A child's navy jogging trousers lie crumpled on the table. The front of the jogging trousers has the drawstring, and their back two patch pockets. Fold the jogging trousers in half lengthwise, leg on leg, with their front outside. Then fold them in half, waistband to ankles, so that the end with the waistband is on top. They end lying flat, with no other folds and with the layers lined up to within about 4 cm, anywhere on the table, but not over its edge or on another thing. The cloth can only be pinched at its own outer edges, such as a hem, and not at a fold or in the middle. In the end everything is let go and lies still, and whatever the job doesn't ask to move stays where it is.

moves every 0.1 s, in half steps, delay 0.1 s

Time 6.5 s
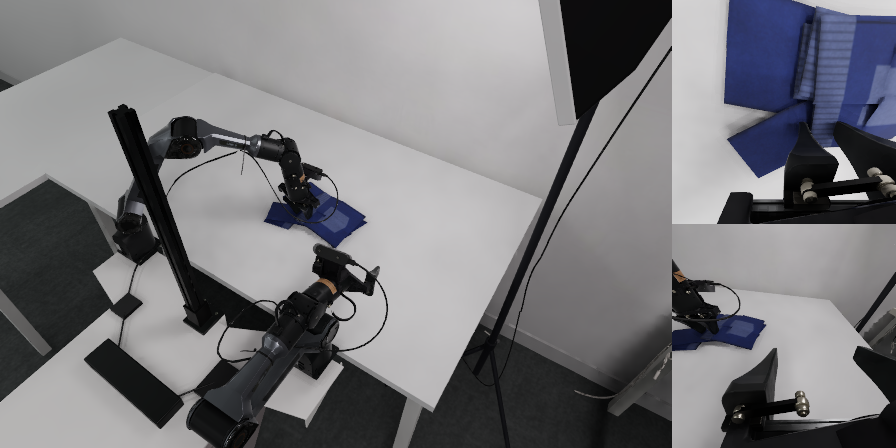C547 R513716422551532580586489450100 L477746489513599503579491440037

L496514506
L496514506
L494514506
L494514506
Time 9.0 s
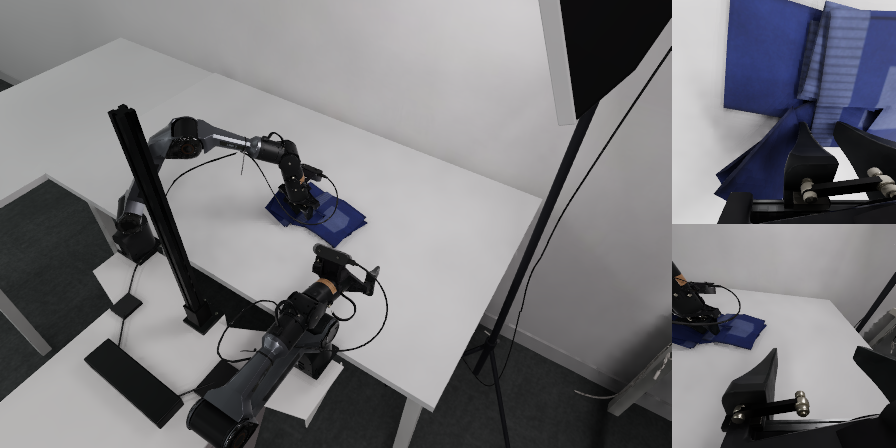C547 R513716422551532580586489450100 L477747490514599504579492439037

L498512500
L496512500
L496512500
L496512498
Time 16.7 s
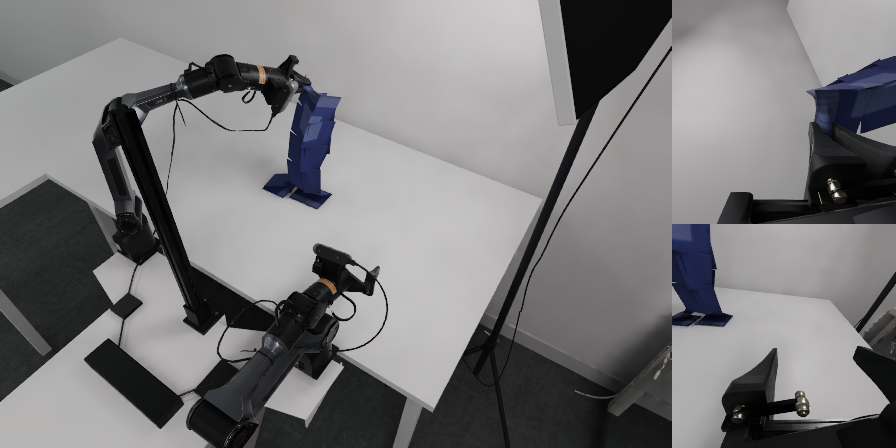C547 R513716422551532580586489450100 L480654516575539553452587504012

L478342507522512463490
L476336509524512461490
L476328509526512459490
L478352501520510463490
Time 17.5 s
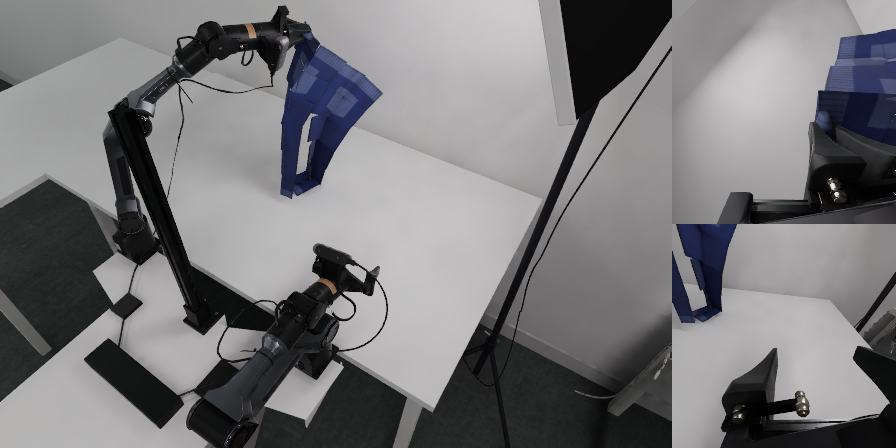C547 R513716422551532580586489450100 L481623525586510550474593526012

L465414482509504478490
L469426481507502480490
L467428482505502480490
L465428482505502480490
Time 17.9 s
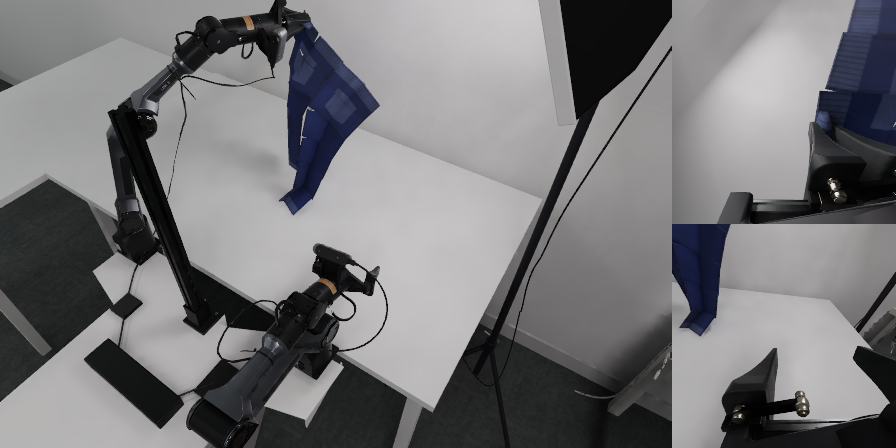C547 R513716422551532580586489450100 L481618526587505550478593529012

L469436481505502482490
L473450485503502486490
L484468491502502492490
L494488496
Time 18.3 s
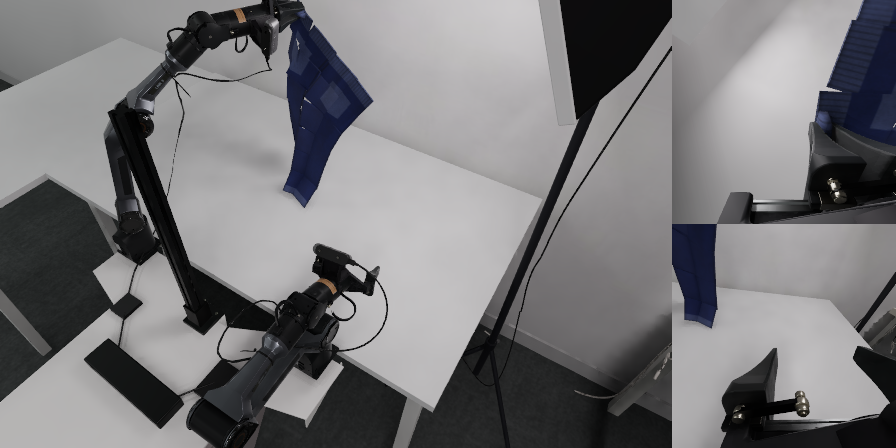C547 R513716422551532580586489450100 L478611524587498549485594531012

hold
L502508502
L502508502
L502508502
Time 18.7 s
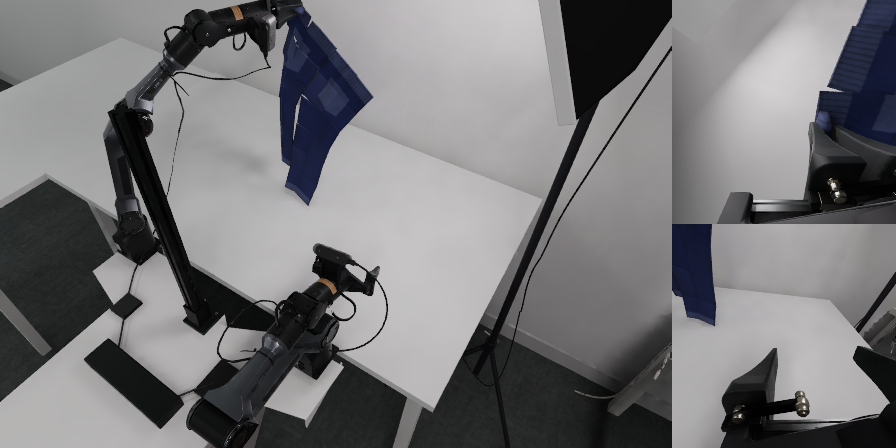C547 R513716422551532580586489450100 L477609523588496548487594531012

L502508502
L502508502
L502506502
L502506502
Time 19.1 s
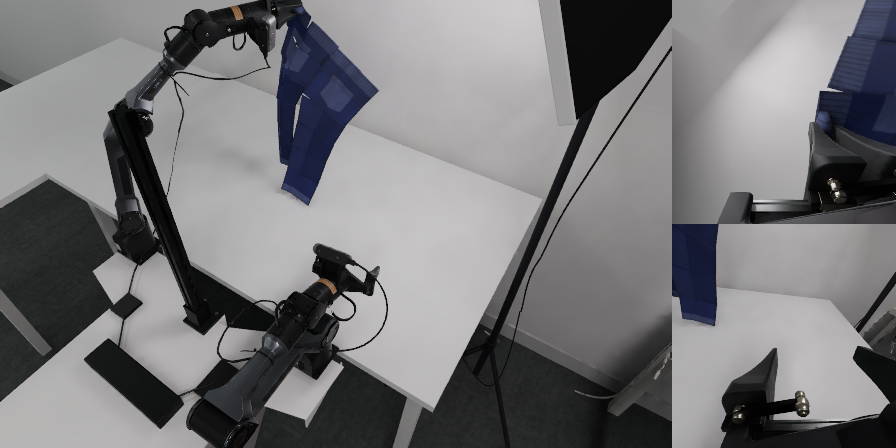C547 R513716422551532580586489450100 L477609523588497548486594532012

L502504502
hold
hold
hold
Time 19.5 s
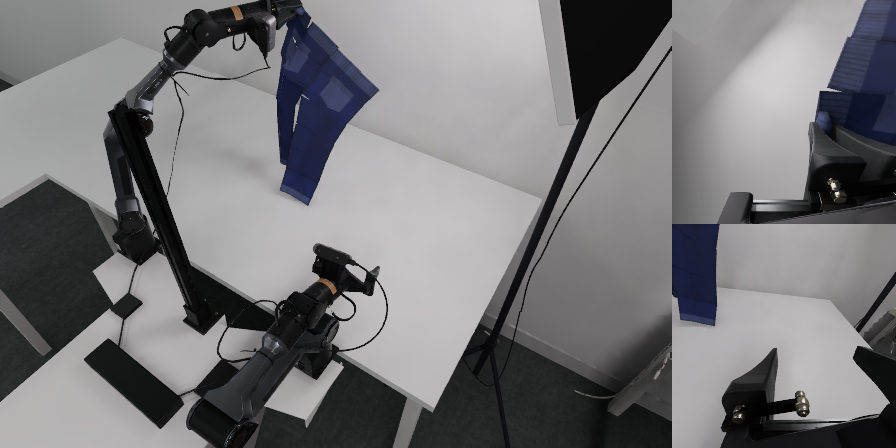C547 R513716422551532580586489450100 L477609523588497548486594531012

hold
hold
hold
hold
hold
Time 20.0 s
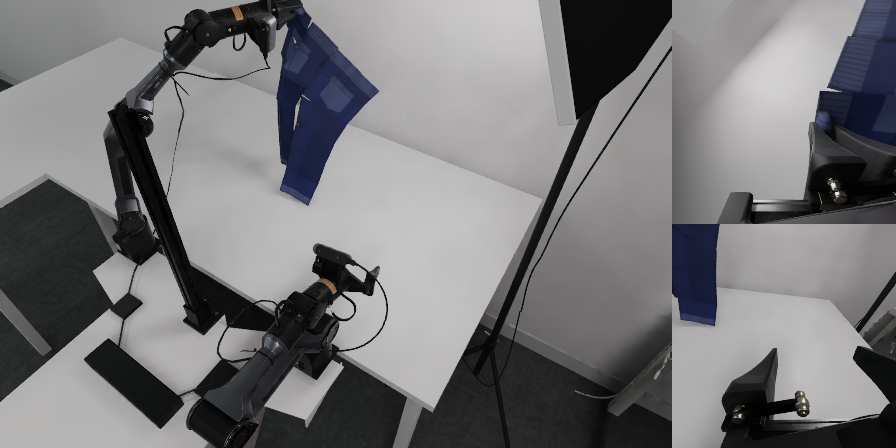C547 R513716422551532580586489450100 L477610523588497548486594531012

hold
hold
hold
hold
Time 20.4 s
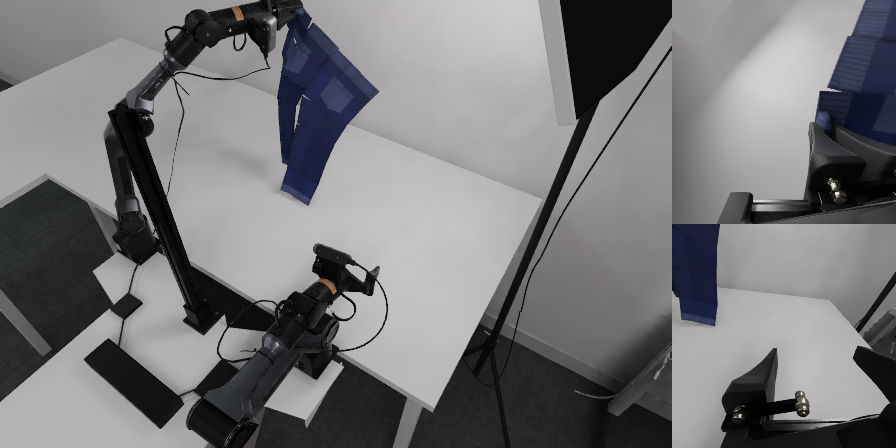C547 R513716422551532580586489450100 L478610523588498548486594531012

hold
hold
hold
hold
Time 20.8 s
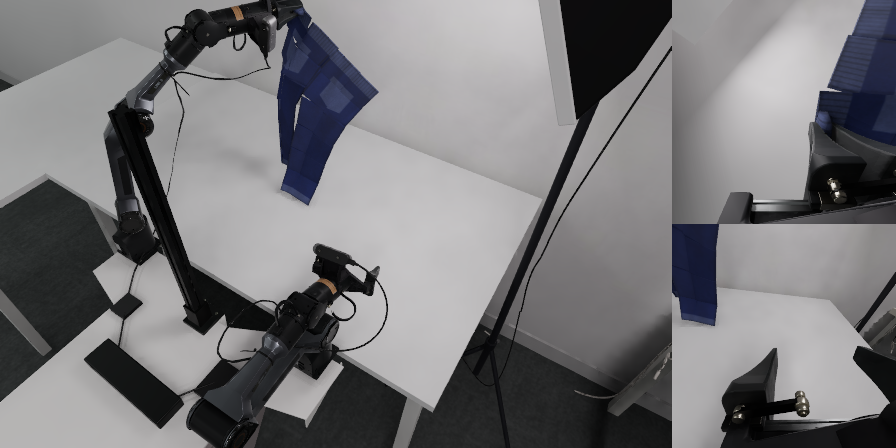C547 R513716422551532580586489450100 L477610523588497548486594531012

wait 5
L496478496502502492490
L492456494503504486490
L467462482498500492490
L442478469492498500490
L436494467488496507490
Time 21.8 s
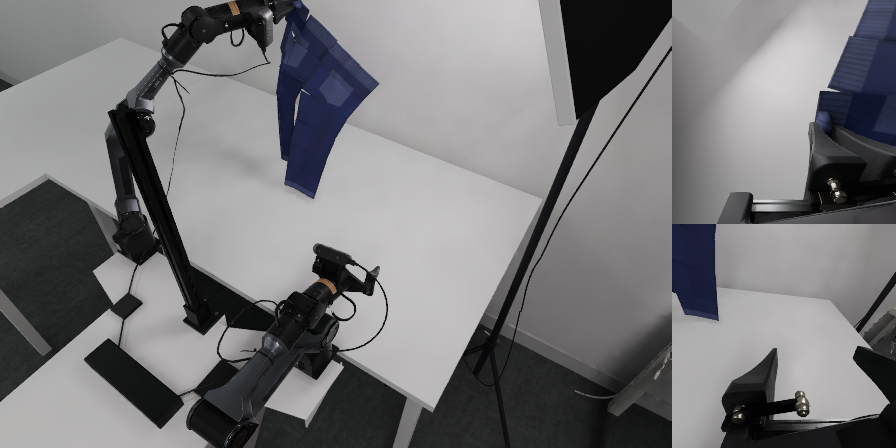C547 R513716422551532580586489450100 L475605522588494548490595531012

L432516461489494511490
L436536459487492515490
L436552461485492519490
L436556461485492519490
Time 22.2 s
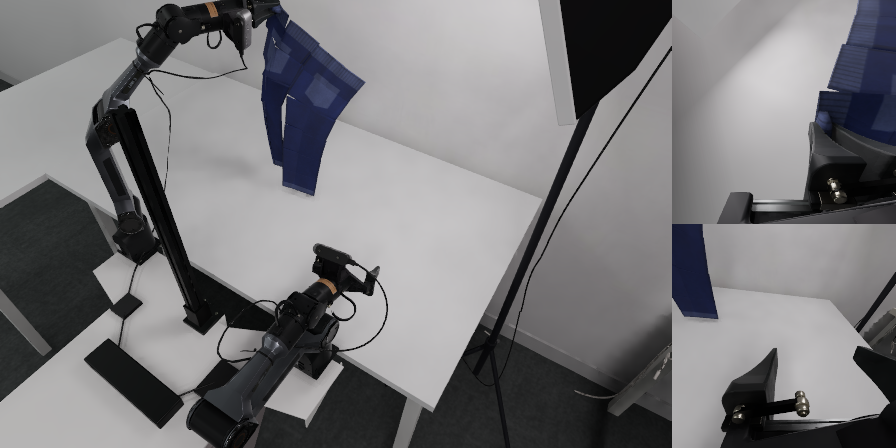C547 R513716422551532580586489450100 L464607516586503550483596524012

L436556461485492517490
L436556461485492515490
L436556461485492513490
L436558461485492513490
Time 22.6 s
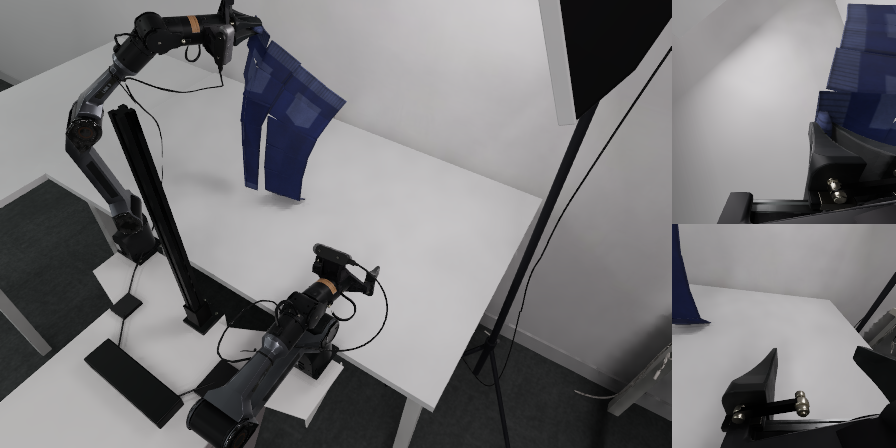C547 R513716422551532580586489450100 L454616509584515553474595515012

L438560463487494513490
L440562463487494513490
L442562463487492513490
L442564463487492513490
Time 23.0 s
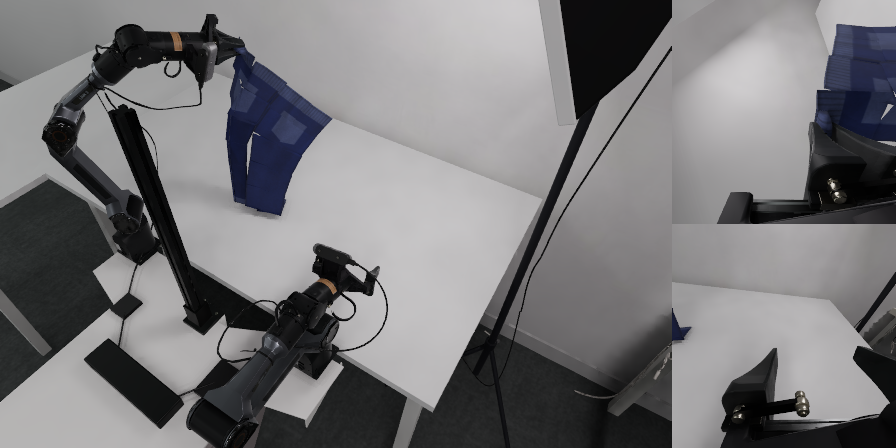C547 R513716422551532580586489450100 L444625501581525553467594506012

L442566467487494511490
L444566469488496509490
L446568467488498509490
L450570466488504507490
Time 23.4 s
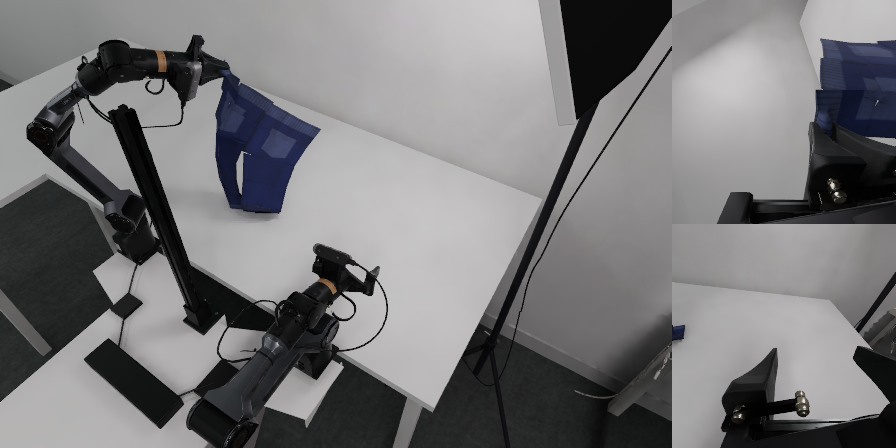C547 R513716422551532580586489450100 L435635494579534551462592499012

L452570466488508503490
L454570464488512501490
L458572464482514507490
L460572464477514513490
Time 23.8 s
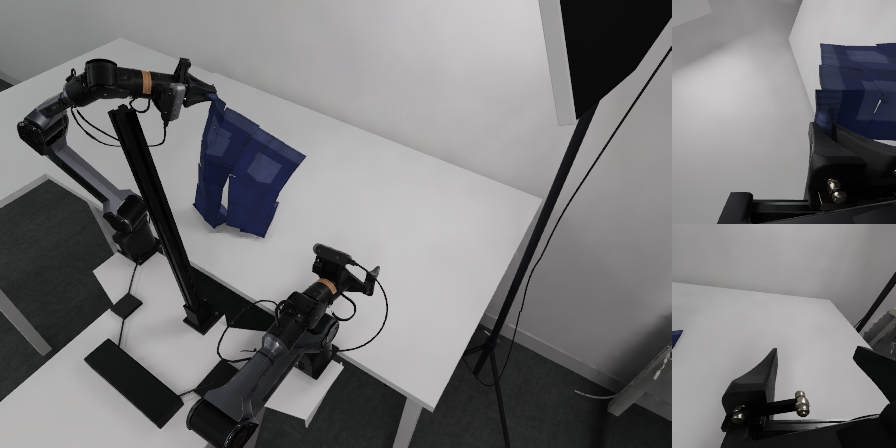C547 R513716422551532580586489450100 L427646487581539543459591494012

L468560470479512513490
L472566465477514519490
L472566467477512521490
L477560471479512521490
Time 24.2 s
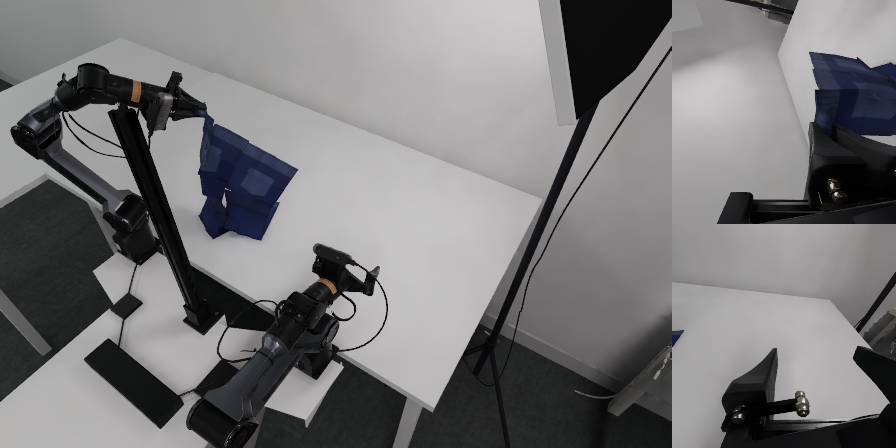C547 R513716422551532580586489450100 L422653483582547533455588486012

L481554473481510517490
L483548477485508513490
L487542477486506509490
L489534483490506508490
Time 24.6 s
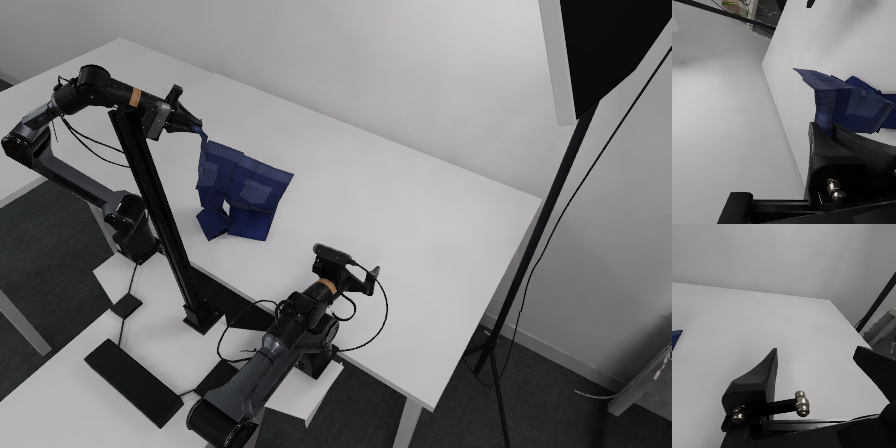C547 R513716422551532580586489450100 L418662478578559522445581478012

L491528488492504506490
L491526488492504506490
L493524488494504504490
L493524488494504504490
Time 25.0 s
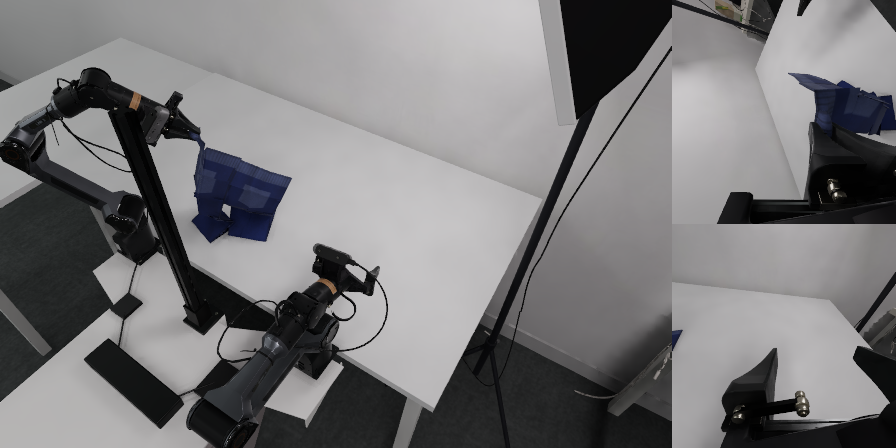C547 R513716422551532580586489450100 L416666476576562517442578476012

L494524490494504504490
L496520492494502504490
L498514494
L498510496
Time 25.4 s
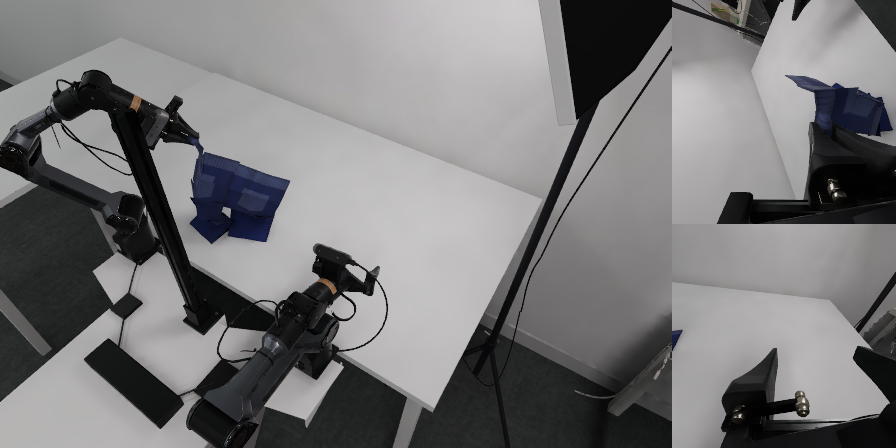C547 R513716422551532580586489450100 L416668475575564515440576474012

L498508498
L498508498
L498510498
L498508498
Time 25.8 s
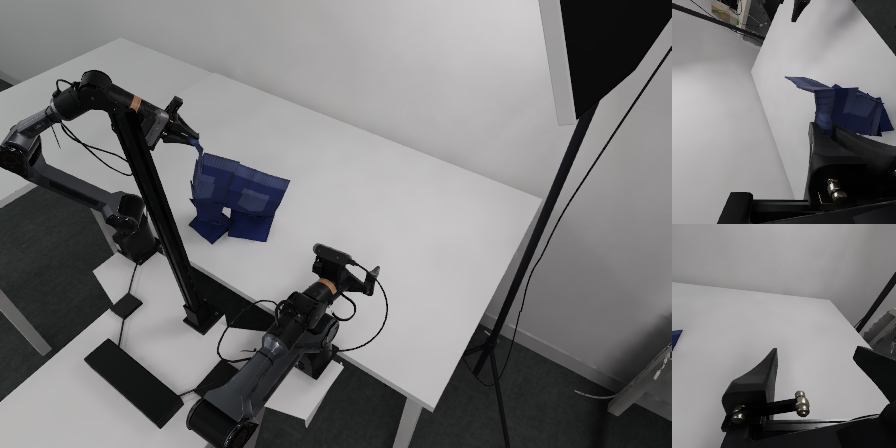C547 R513716422551532580586489450100 L415669474575565514440576474012

L500504500
hold
hold
hold
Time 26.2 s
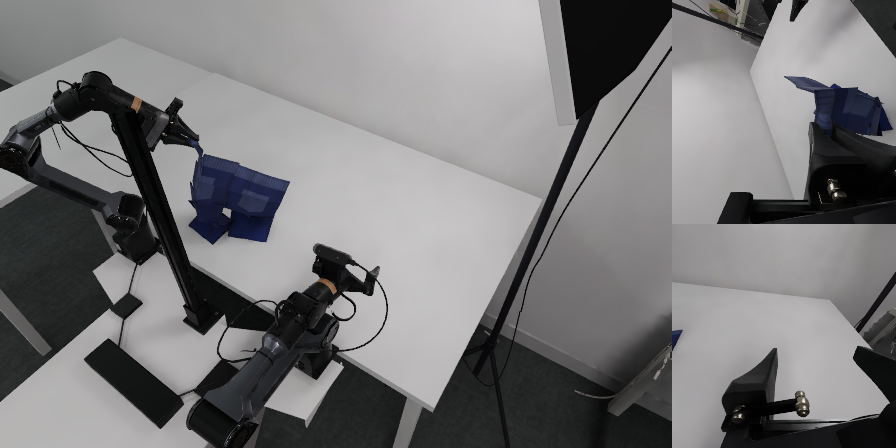C547 R513716422551532580586489450100 L415669474575565514439575474012

hold
hold
hold
L515464521512498493490
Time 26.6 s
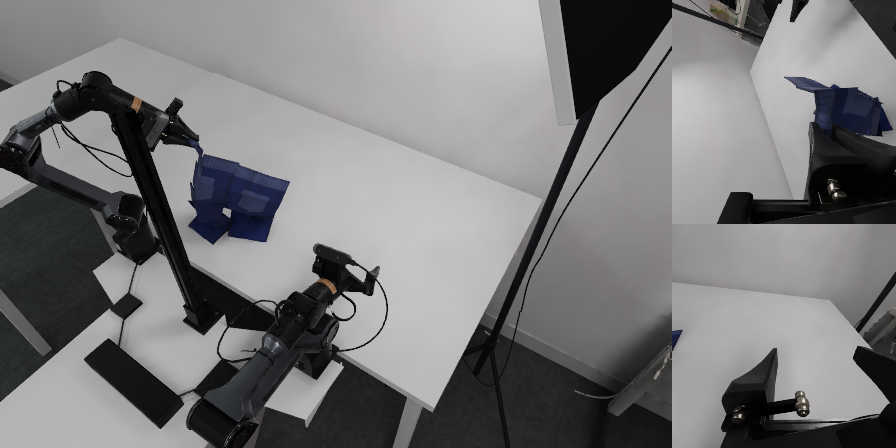C547 R513716422551532580586489450100 L415669474575565514440575473012

L528426541521498489490
L543400554531494482490
L549392558537492480490
L555392559537490476490
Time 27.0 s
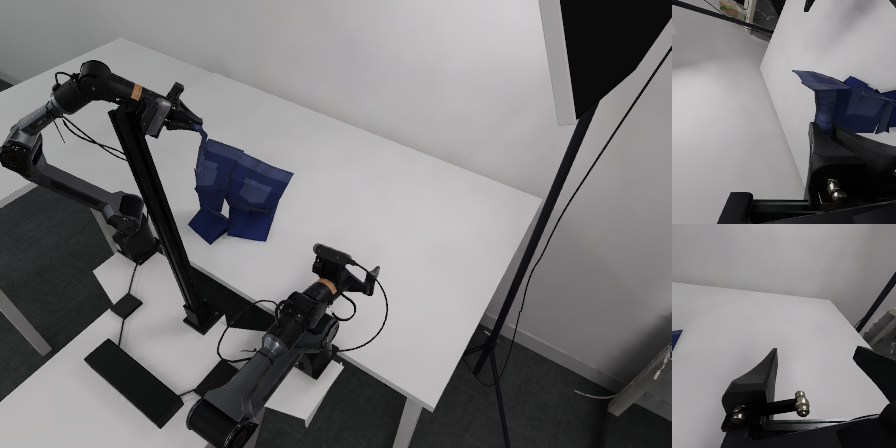C547 R513716422551532580586489450100 L419659480578558522445581481012

L557392565539490474490
L561392565539492474490
L563390565539494474490
L567392565537496476490
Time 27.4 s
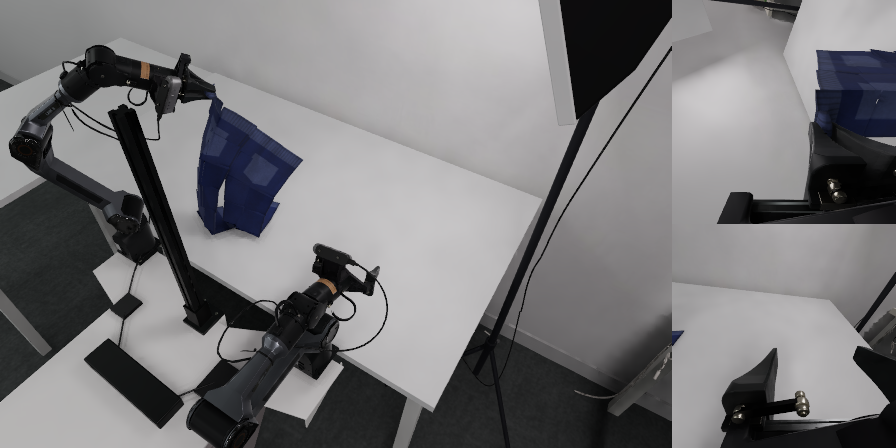C547 R513716422551532580586489450100 L428645488583544534455589493012

L569394563535498476490
L575398558533500478490
L577400556531500478490
L581406558529502479490
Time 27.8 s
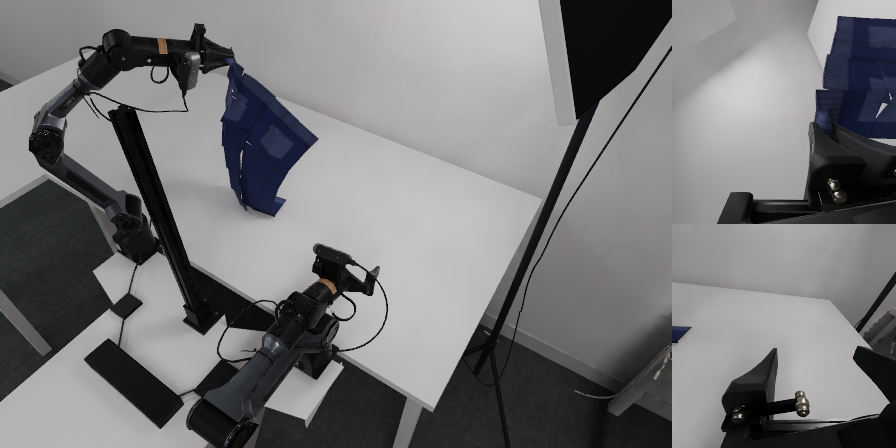C547 R513716422551532580586489450100 L441627500587525543467594512012

L583408560527504479490
L585408560527504479490
L587410558525504479490
L581428554521502481490
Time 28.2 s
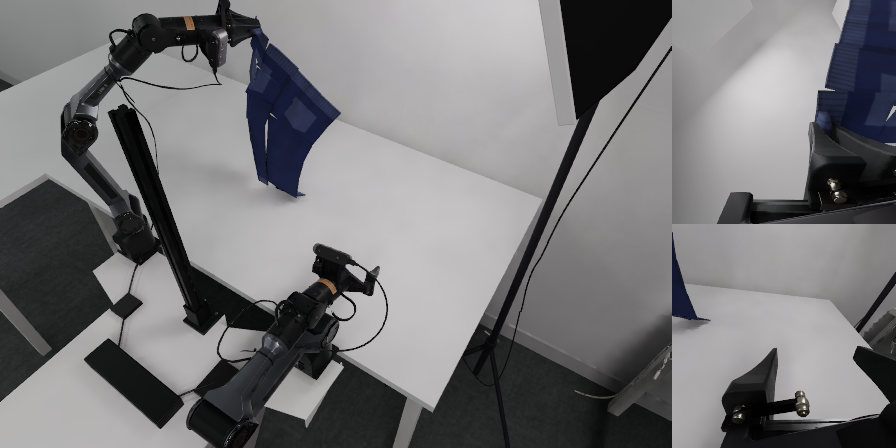C547 R513716422551532580586489450100 L456614510589510544477594526012

L572444549517502485490
L552460538511500487490
L548470534509500488490
L548476536507498486490
